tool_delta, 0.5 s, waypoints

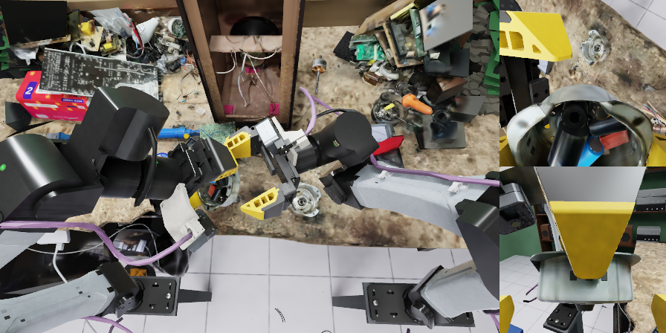R -53 444 177, -92 -10 -38, -38 6 92, 93. L -85 433 166, 60 78 19, -69 62 -37, 75. Camera 726, -6 91 41, 100 7 0

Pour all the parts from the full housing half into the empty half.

R498501503499499501495 L500499499500499500459
